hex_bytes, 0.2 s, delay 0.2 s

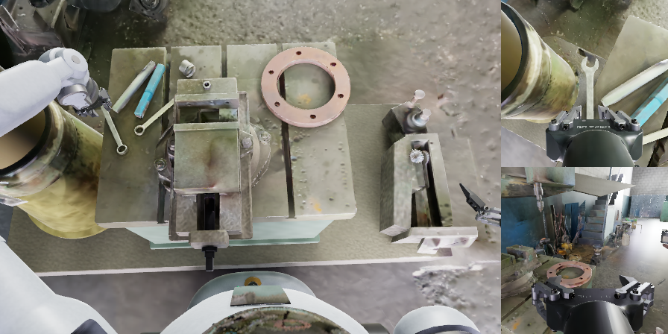R 459 686 230, -43 25 87, 90 0 44, 102. L -418 920 486, -13 97 23, 88 0 47, 31. Camera 966, 0 94 33, 100 0 0

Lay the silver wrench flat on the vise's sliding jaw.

8008008008008008000007BC8028A37FF7F97F5B06
